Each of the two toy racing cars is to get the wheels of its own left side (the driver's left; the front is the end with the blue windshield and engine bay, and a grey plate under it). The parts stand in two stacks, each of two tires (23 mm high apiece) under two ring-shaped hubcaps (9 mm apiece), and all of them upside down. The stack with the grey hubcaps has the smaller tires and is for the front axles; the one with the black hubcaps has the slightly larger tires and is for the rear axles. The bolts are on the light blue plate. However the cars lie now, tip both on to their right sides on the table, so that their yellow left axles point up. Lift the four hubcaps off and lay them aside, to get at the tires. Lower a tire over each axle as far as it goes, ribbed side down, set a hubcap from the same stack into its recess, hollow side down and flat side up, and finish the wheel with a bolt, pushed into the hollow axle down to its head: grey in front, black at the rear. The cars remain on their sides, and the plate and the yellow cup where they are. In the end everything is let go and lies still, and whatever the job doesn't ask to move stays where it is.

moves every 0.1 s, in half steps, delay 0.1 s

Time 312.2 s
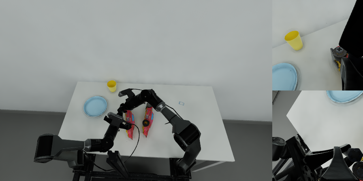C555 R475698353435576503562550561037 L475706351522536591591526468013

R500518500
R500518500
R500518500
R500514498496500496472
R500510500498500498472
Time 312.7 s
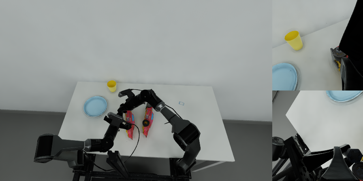C555 R475700353436577503562550561031 L475706351522536591591526468013

R500504498498500498484
R500502498498500498490
R500502498498500500490
R500502498498500500490
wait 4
L500500500500500500519
L500500500500500500519
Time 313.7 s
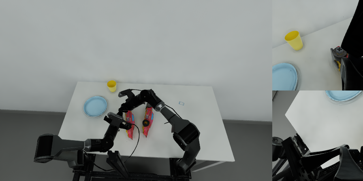C555 R475700353436577502562550560020 L474706351522536591591526468015

L500500500500500500514
hold
R502496498
R502496498
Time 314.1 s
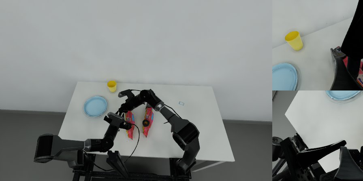C555 R475701353436577501562550560020 L475706351522535591591526468030

R502496500
R500494500
R500494500
R512488499504500500490 L495494488
R522482499504502498490 L491488479
